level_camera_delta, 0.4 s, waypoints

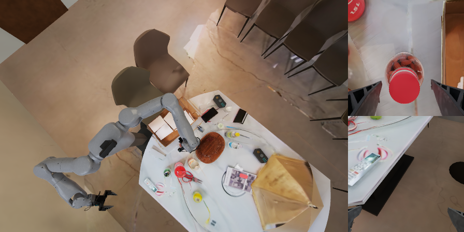R -480 1242 -489, 78 57 -26, -30 -3 -95, 82. L 73 1214 -55, -14 99 -10, -64 -1 77, 49. Camera 1427, 0 99 15, 100 0 0

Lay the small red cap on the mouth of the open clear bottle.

L509448505499500499501
